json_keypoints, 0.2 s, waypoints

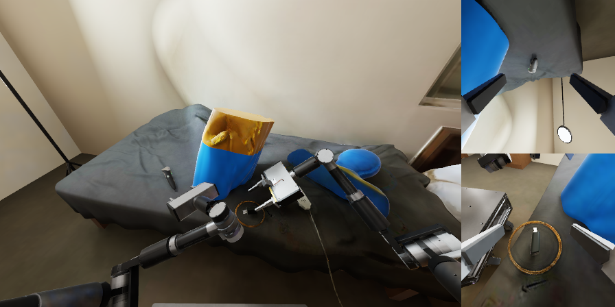R 534 -95 89, -12 77 -62, 99 17 1, 82. L 553 192 90, 63 56 -53, -67 74 -1, 82. Base. Camera 139 1 588, 81 0 -58, 1 -100 1
{"right": {"points": [548.6, -187.8, 163.6, 483.4, -103.7, 88.3, 583.8, -86.6, 89.4]}, "left": {"points": [477.2, 124.9, 154.2, 519.0, 230.2, 89.9, 586.9, 154.7, 90.5]}, "base": [0.0, 0.0, 0.000]}

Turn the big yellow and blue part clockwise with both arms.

{"right": {"points": [547.5, -187.1, 161.5, 481.9, -103.1, 86.5, 582.4, -85.8, 87.3]}, "left": {"points": [477.3, 124.8, 154.0, 518.9, 230.4, 89.8, 587.1, 154.6, 90.3]}}
